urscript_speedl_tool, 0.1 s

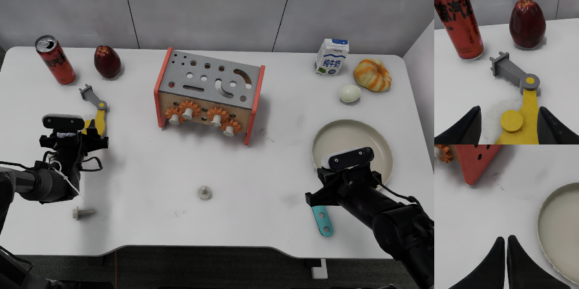R 233 664 239, -22 73 65, 95 0 31, 0. L -308 765 396, -9 48 87, 99 11 4, 44. Camera 851, 2 91 41, 100 -3 0

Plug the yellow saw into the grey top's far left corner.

speedl(in_tool([0.000, 0.000, 0.000, 0.00, 0.00, 0.00]), a=5) # right
rq_move(255) # right
speedl(in_tool([-0.037, -0.002, 0.061, 0.06, -0.12, -0.03]), a=5) # left
rq_move(142) # left
